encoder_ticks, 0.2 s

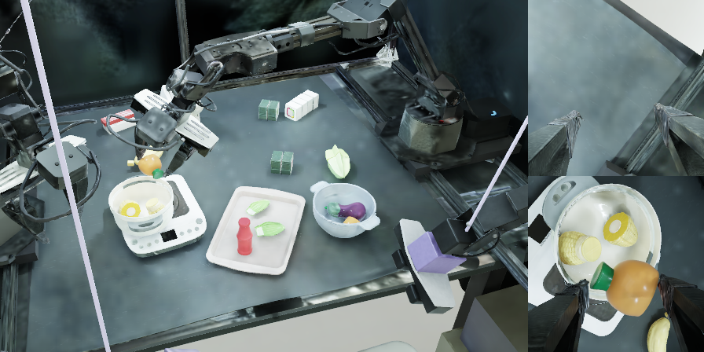R joints 10 35 -34 -12 60 -37, -74 151 164, 8 49 -87, 60 67 43, 47. L joints -55 -23 32 0 67 -2, -227 308 199, -21 -14 -97, -58 81 1, 48. Camera -857 203 744, 74 -24 -62, -31 -95 0
2161,2447,1663,1914,2730,1624,47,1422,1786,2408,2045,2805,2030,48

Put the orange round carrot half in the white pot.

2136,2460,1647,2003,2724,1580,2,1423,1786,2408,2045,2805,2030,48
